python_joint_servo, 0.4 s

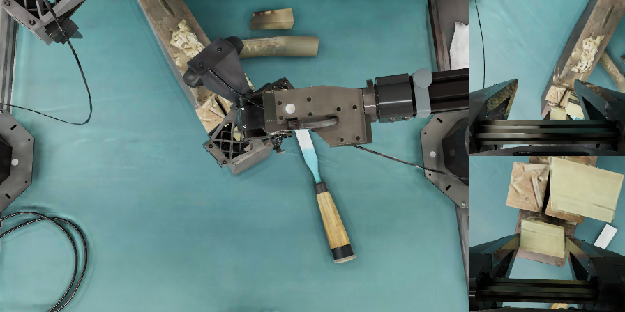R joints 0 13 4 -12 64 55, 27 -21 146, 19 17 -97, 65 -76 -1, 48. L joints 18 0 -19 7 113 -121, 123 159 345, 8 10 -99, 78 -62 0, 62. Camera -148 1 797, 19 -1 -98, -2 -100 1
right.servo_j([0.007, 0.226, 0.077, -0.211, 1.110, 0.963])
right.gripper.move(0.048)
left.servo_j([0.317, 0.008, -0.340, 0.114, 1.970, -2.110])
left.gripper.move(0.062)

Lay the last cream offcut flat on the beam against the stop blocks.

right.servo_j([-0.001, 0.257, 0.109, -0.210, 1.066, 0.978])
right.gripper.move(0.004)
